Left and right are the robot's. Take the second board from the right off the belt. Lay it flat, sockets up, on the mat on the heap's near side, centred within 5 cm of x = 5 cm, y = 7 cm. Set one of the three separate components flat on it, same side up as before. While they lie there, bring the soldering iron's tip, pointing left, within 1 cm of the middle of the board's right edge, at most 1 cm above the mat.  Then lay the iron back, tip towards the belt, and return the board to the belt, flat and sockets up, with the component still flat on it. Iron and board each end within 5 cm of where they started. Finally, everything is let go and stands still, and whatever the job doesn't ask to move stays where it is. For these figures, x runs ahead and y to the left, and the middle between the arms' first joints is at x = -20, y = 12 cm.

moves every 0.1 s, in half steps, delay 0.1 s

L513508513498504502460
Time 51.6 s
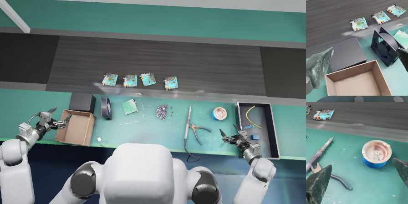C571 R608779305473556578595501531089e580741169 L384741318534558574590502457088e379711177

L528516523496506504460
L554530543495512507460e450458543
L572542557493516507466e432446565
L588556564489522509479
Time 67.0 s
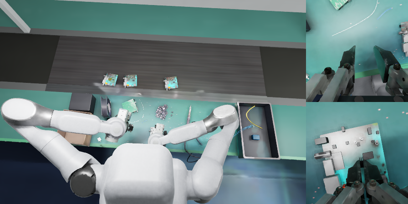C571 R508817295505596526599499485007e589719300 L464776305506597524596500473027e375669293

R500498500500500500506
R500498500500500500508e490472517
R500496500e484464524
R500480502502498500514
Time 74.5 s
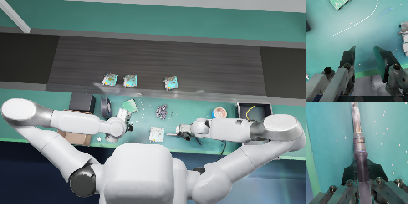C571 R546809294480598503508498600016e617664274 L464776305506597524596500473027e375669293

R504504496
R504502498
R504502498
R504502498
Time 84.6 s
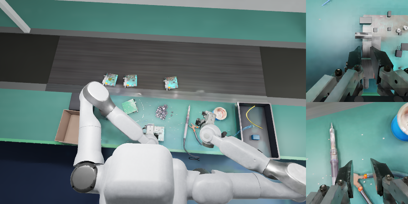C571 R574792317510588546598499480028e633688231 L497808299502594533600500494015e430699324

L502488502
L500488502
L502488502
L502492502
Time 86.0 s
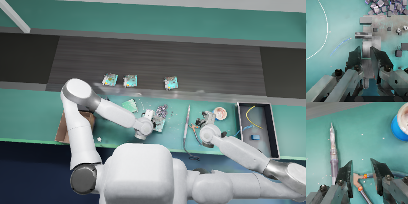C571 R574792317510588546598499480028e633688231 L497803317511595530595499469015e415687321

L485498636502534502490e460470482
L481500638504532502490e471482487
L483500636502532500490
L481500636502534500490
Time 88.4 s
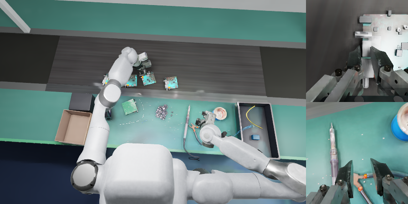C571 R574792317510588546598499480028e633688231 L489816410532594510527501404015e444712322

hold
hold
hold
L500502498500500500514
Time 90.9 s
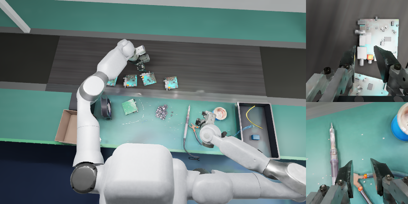C571 R574792317510588546598499479028e633688231 L487796408532594510527501404028e428694324

hold
hold
hold
hold
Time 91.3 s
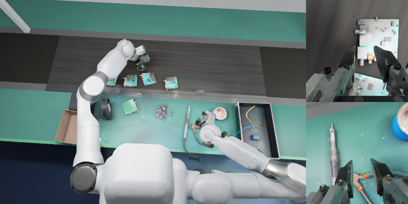C571 R574792317510588546598499479028e633688231 L487796409532594510527501404028e428694324

hold
hold
hold
hold
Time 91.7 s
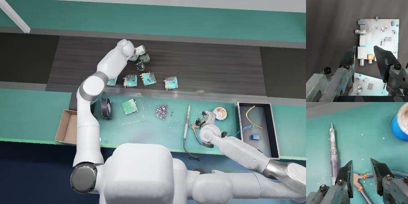C571 R574792317510588546598499479028e633688231 L487796409532594510527501404028e428694324

hold
hold
hold
hold
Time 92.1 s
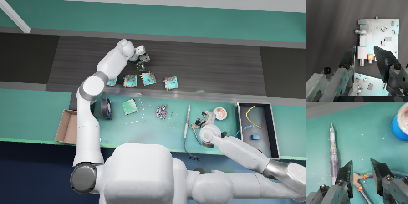C571 R574792317510588546598499479028e633688231 L487796409532594510527501404028e428694324

done
